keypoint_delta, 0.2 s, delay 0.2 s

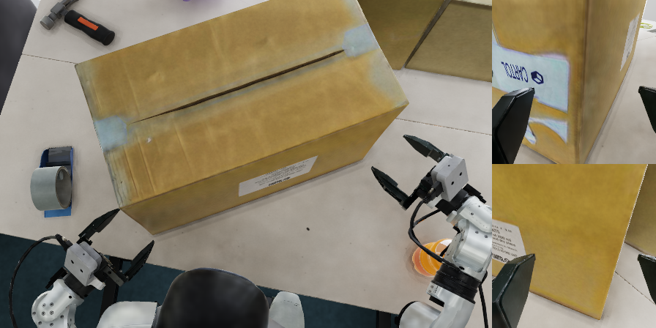R 256 730 234, -69 15 70, 71 1 70, 81. L -197 761 110, 65 9 75, 76 0 -65, 81. Camera 919, 0 96 29, 100 0 0

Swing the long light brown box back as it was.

R500498502497497499505495504 L504499500503497496497497502
